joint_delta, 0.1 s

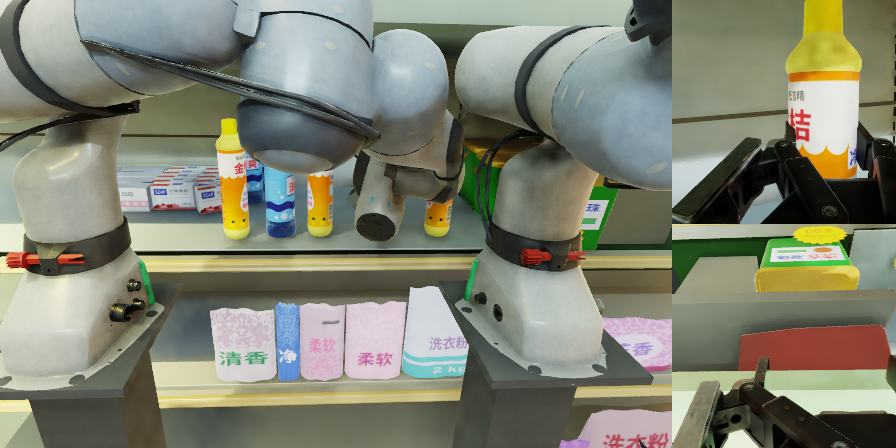R joints -16 -93 -34 -155 -23 95 -27, 141 -517 411, 50 -2 -86, 1 100 -1, 88. L joints 55 -79 -116 -118 96 141 -5, 466 -196 142, 95 -26 18, -25 -97 -3, 45. Camera -533 0 369, 92 -6 -38, -5 -100 2

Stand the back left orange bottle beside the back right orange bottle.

L425515491445463466494460
